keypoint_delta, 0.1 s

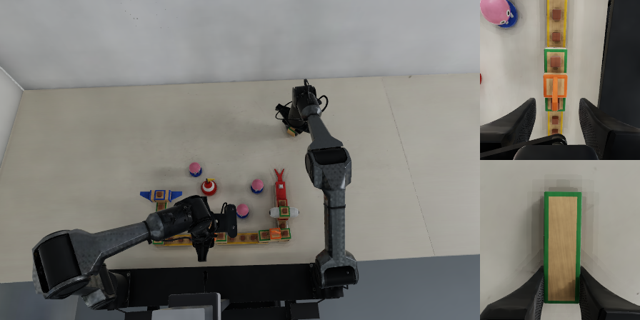R 200 992 552, 3 100 4, 76 0 -65, 31. L -88 883 160, 3 100 -1, 3 -1 -100, 45. Camera 1013, 1 92 40, 100 -1 0

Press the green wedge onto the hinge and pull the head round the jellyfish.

R500500500524500480476500520 L501492500504501498503499507
